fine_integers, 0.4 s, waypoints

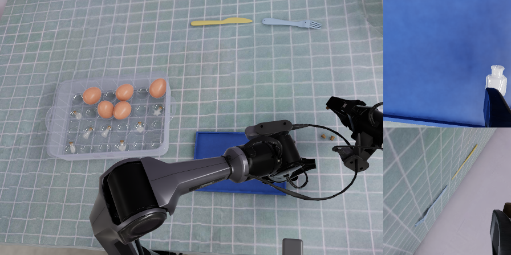R 320 -115 135, 69 62 -38, 0 52 85, 7. L 206 2 37, 13 2 -99, 11 -99 0, 23. Camera -30 7 863, 38 21 -90, 6 -98 -21
31976,-11483,13489,4714,21238,11881,729,20553,181,3708,-31205,-1707,-2091,2254

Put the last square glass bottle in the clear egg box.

31902,-11560,13532,4708,21224,11877,224,20317,768,1708,-31074,-1615,-1928,2226
